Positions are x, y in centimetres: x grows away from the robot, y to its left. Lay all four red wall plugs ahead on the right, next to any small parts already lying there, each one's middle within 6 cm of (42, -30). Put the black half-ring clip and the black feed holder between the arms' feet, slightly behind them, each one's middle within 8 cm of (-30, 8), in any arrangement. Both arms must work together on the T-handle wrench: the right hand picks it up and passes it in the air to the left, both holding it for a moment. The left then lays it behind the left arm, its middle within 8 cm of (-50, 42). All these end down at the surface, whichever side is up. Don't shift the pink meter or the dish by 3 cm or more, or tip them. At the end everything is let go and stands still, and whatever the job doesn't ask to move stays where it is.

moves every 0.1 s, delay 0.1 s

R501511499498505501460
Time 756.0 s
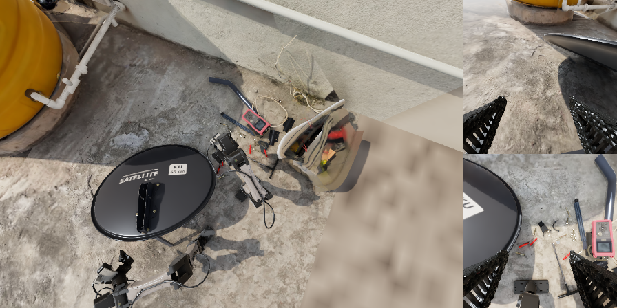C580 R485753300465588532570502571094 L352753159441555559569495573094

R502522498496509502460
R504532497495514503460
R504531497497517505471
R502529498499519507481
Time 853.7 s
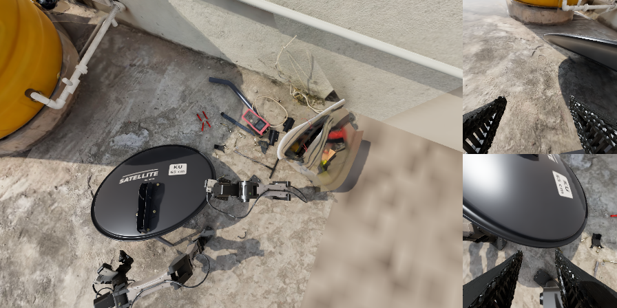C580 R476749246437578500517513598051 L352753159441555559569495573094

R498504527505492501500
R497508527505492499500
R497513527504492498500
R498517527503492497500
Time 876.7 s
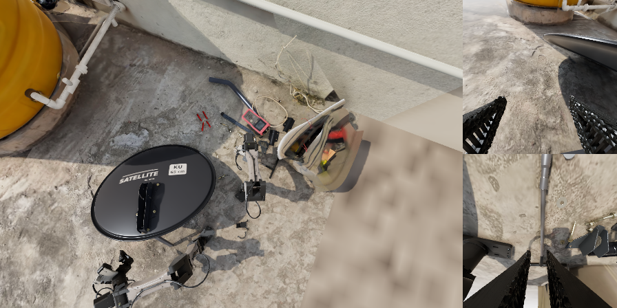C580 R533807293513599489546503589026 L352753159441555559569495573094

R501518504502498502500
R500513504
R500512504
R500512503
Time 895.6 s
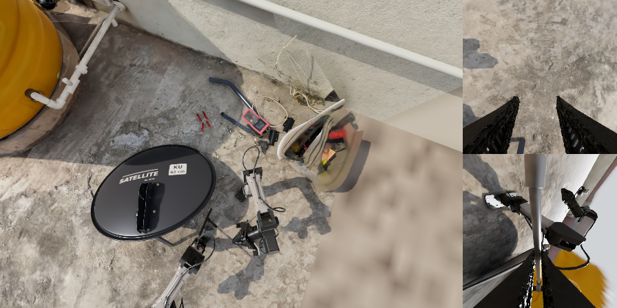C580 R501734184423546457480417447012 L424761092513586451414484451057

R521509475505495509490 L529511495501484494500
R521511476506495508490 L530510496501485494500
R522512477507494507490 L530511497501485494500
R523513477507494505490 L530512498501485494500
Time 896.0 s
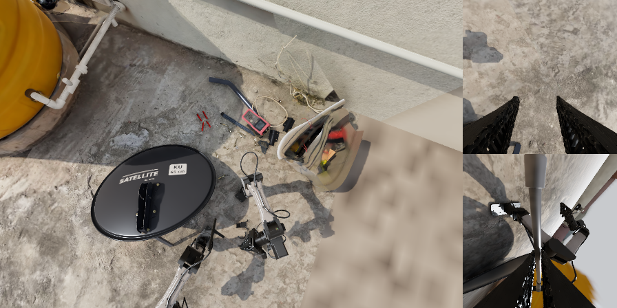C580 R511739175426548452490422438012 L431762090520586453422484439057

R521516475508493503490 L530510498500485494500
R520517473508493501490 L530508498500484494500
R519519472509492500490 L530507498499485494500
R519519468508491499490 L531507499499485495500
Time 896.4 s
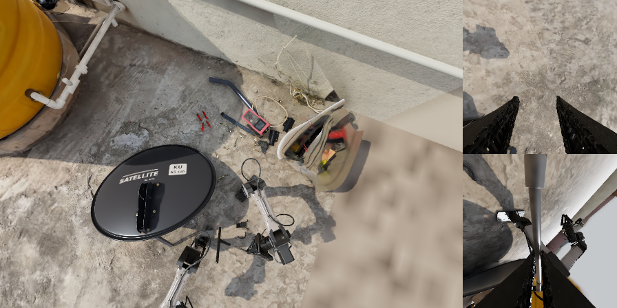C580 R519747168431555453495431428012 L439764090527586457432485428057

R518521465508490498490 L531508500499485495500
R516522463508490497490 L531506500498485495500
R513523461508490496490 L530505500497485495500
R509523460508490495490 L530503500496485496500
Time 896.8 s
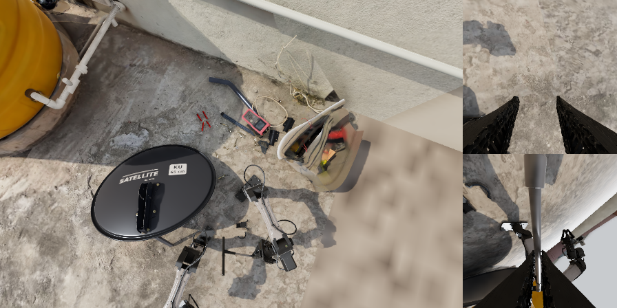C580 R526756159439565454500442419012 L447766090533586462443486419057

R506523460508490495490 L530502501496485496500
R505524459507489494490 L531501502496485496500
R504525459507489494490 L531502503496485495500
R503525458507489493490 L531503503496485495500
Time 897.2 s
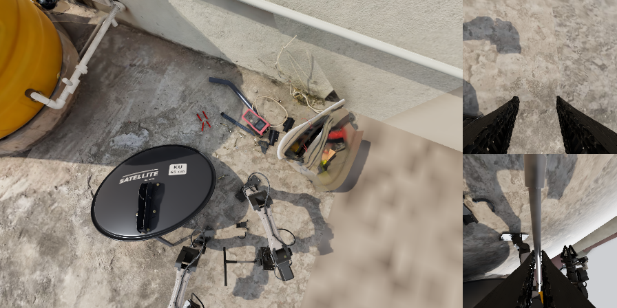C580 R529767149450575458504453412012 L454767090539586465455485412057

R501525457506488493490 L530503504496485495500
R499525456505488492490 L530502505496485495500
R498525457505488492490 L530502506496485495500
R496524455503488492490 L530502507496486495500
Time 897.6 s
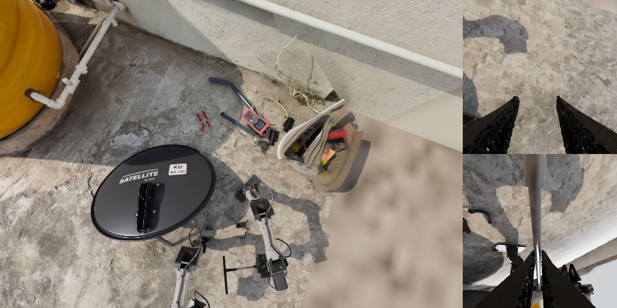C580 R530777139461585463509464407012 L462769091543585470468483407057

R495524455502488491490 L530502507496486495500
R493524455502488491490 L529502507496486495500
R491521456500488491490 L526502507497487495500
R491518459499489492490 L523502507498489495500
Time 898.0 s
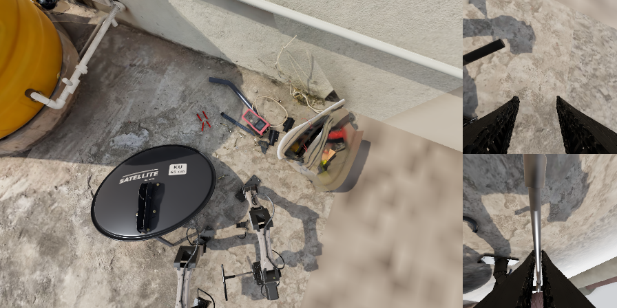C580 R528787128474591468515471406012 L470770093547584473481480404057

R492513466498491493490 L520502506498490495500
R493509469497492494490 L517501506498492495500
R494507474496493495490 L515501506498493495500
R494505478496495496490 L514500505499494495500
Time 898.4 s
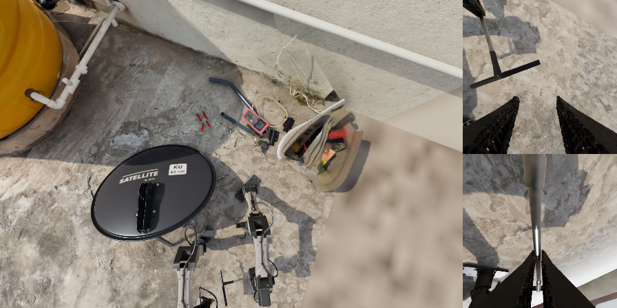C580 R527793120484594469521473406012 L474771094549584476489479403057

R493504480496496497490 L514500505499494495500
R493502480496497498490 L515501505499493495500
R493502482496497499490 L516502506499493495500
R492502483496498499490 L516502507500493495500
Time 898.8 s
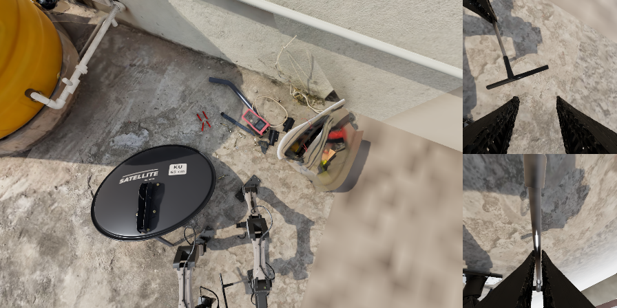C580 R526795117489594469523472407012 L476771095550583477493478403057

R492503485497498499490 L516501507500493494500
R492502485497499499490 L514501506499494494500
R492501488497499499490 L511501505500495495500
R493501491 L509500504500497495500
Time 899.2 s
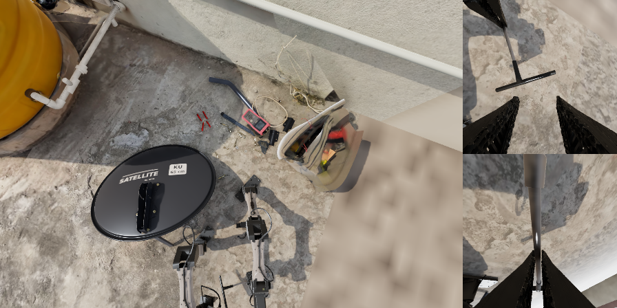C580 R526796115491594468525471407012 L479772096552583479498477403057

R493500493 L508498503500497495500
R493500493 L507499503500498495500
R494500493 L507499503500498495500
R493500493 L507499503500498495500
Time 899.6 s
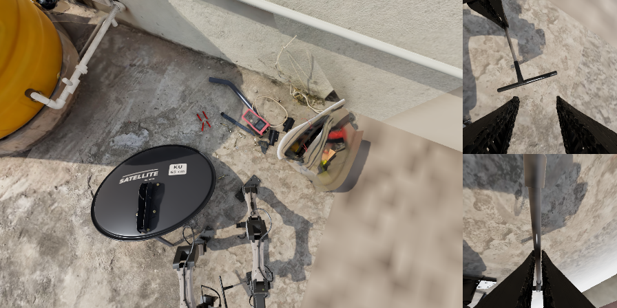C580 R526796115491594468525471408012 L479772096552583479498477403057

R493500493 L507499504500498495500
R493500493 L507499504501498495500
R493500493 L506499503501498496500
R493500493 L506499502501498496500
R494500493 L505499502501498496500
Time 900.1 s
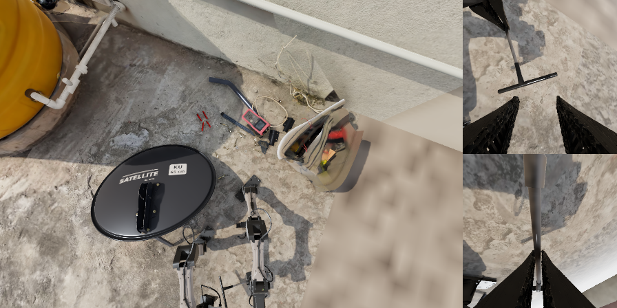C580 R525796115492595468525471408012 L479772097553582480498477403057

R496500493 L505499502501498497500
R499498493497500500490 L505500502501498497500
R501497494497500500490 L504500502501499497500
R501497495 L504500502501499497500
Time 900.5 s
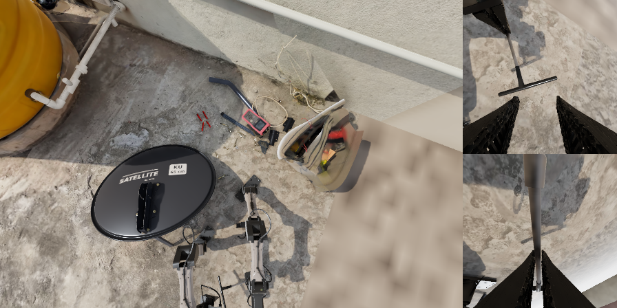C580 R524797114491594468525471407012 L479772097554582480499477403057

R501497496 L504500502501499497500
R501497496 L504500502501499497500
R501498496 L504500502501499497500
R501498496 L504500502
R501498496 L503500501
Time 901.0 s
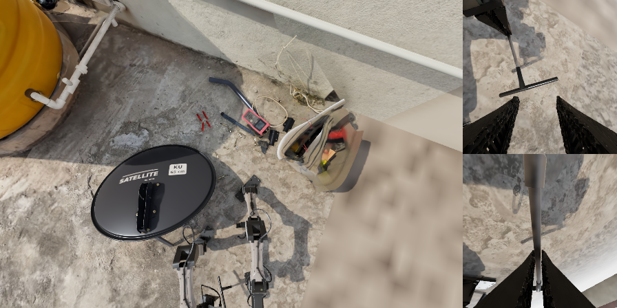C580 R524796114491594468525471408012 L480772097555581480499477403057

R501498496
R501498497
R501498497
R501498498
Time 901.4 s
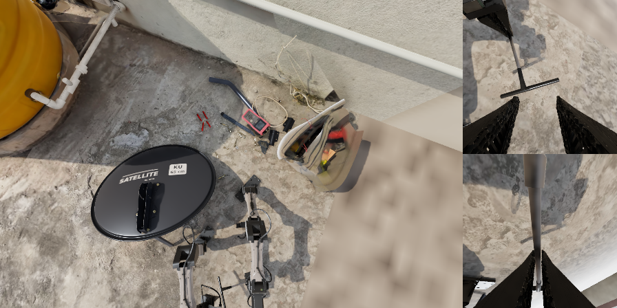C580 R524796113491594467525470408012 L480772097556581481499477403057

R501498498
R501498498
R501498498
R501499498
R501498498
R501498498
R501498498
R501498498
R501498498
R501498498 L509503505499495500500
R501498498 L518506510498490500500
R501499498 L528509517497484499500
R501499499 L531510519495482498500
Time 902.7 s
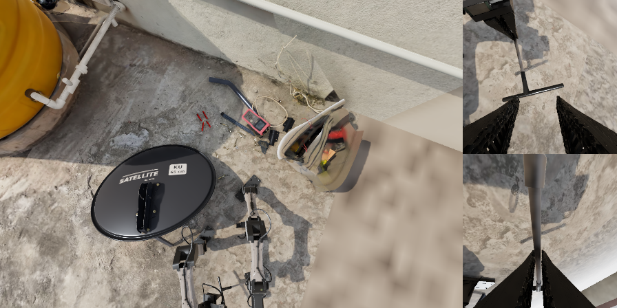C580 R524796113491594467525470408012 L485774099557581485506478403057

R501499499 L523506514495486498500
L521513509495490498500
L521520506495492498500
L522526506496492499500
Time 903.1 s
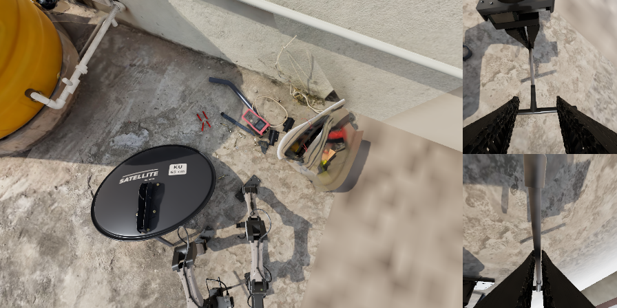C580 R524796113491594467525470408012 L493779105560580493521476405057

L519525500496496499500
L515521494495500498500
L511519492496503499500
L508515490497504499500
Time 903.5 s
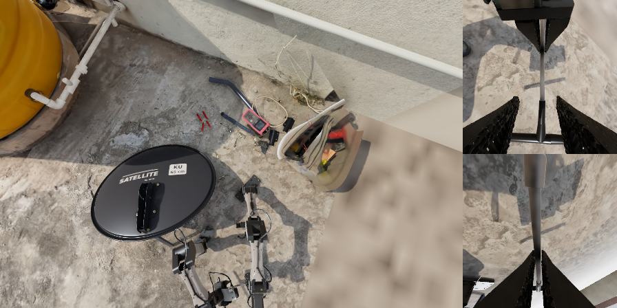C580 R524796113491594466525469408012 L499789109561579498529475407057

L507511489497504500500
L505511490497504500500
L503509492498503501500
L501510492499504502500
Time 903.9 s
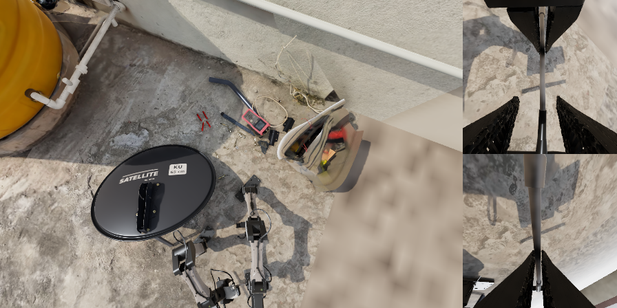C580 R524796113491594466525469408012 L502792108563578496528473408057

L501509492499504502500
L501512493499503503500
L500511494500503503500
L500511493500504503500
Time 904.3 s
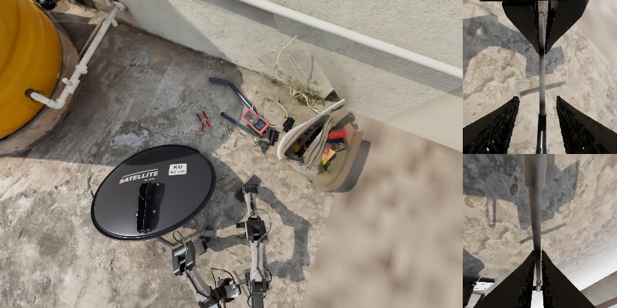C580 R524796113491594467525470408012 L503794108563577495528472408057

R500498500 L499512493500504503500
R500498500 L498511493500504503500
R500498500 L498509493500504504500
R500498500 L497507493500503504500
